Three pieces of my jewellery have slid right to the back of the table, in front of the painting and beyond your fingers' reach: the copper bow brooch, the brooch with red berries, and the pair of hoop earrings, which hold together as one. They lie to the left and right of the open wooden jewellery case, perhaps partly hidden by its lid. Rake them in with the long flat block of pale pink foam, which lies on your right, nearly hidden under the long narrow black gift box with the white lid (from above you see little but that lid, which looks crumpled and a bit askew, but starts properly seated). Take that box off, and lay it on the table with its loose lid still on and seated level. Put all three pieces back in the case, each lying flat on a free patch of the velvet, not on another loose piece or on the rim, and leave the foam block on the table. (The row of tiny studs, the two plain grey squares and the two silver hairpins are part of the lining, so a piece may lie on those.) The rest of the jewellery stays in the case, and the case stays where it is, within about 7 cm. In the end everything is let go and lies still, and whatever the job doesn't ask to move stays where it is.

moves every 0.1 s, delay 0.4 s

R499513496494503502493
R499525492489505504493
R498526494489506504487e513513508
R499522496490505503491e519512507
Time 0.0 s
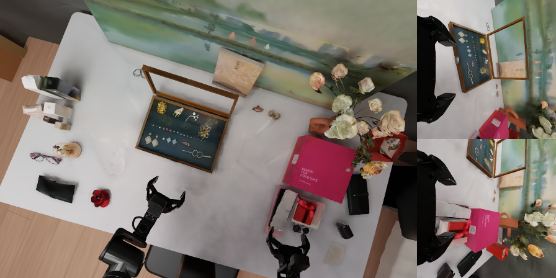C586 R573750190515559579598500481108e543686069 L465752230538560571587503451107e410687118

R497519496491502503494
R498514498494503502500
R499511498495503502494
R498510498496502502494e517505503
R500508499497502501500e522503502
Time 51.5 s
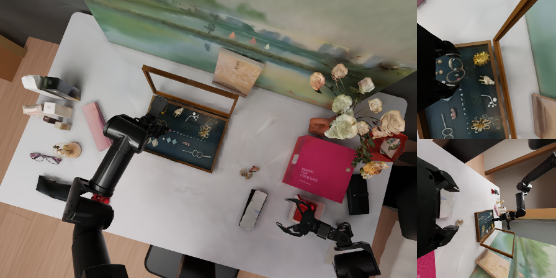C586 R563748204413539531537507593085e613680116 L446782286513597522587500451064e413697209

L502500501500500500514
hold
hold
hold
hold
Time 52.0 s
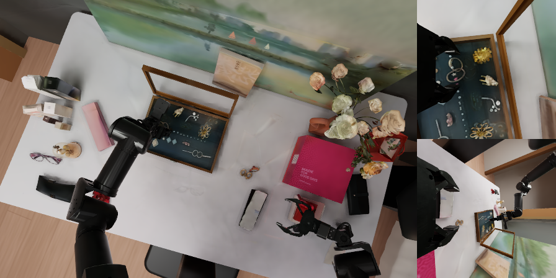C586 R563748204413539531537507593085e613680116 L446787286512597521587499452077e415698209

L500489500
L500477500
L500471503
L500473502e488492502
L500484501e491493502
L498494503
hold
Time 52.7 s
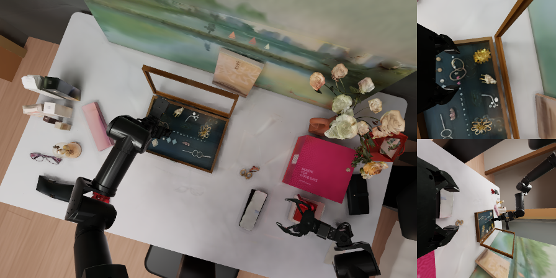C586 R563748204413539531537507593085e613680116 L447781286512597521587500451079e414697209

hold
L513500492
L526500484
L525501485
L523501486500501499500
L526500484e508508493
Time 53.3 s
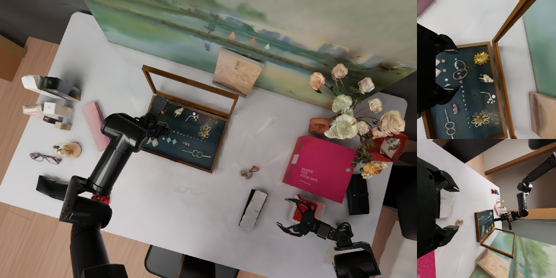C586 R563748204413539531537507593085e613680116 L447776286512597522588500452079e412696209

L533501480e511509492
L518501489
L520501487
L524500485500501500500
L534501479e513509492
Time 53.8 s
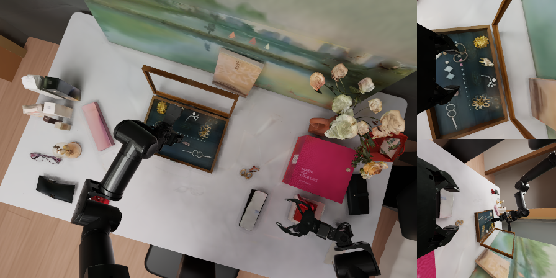C586 R563748204413539531537507593085e613680116 L461776278512597522587500451079e418701206

L519501488e502502498
L518502488
L523502485
L534501479
L519501488e502501499
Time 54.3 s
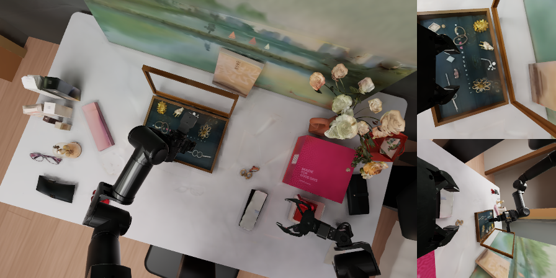C586 R563748204413539531537507593085e613680116 L473776271513597521586500450079e424706203

L519501488500501499500e499499501
L520502487
L534501479
L520501486
L519501486e502499502
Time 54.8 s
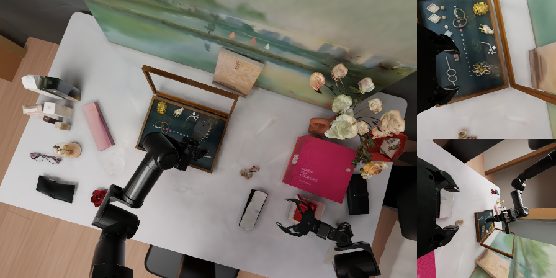C586 R563748204413539531537507593085e613680116 L485777264513597521586499450079e430708200

L525501484500501500500e504500502
L530503481
L520501488
L520501488
L525501485e507499503
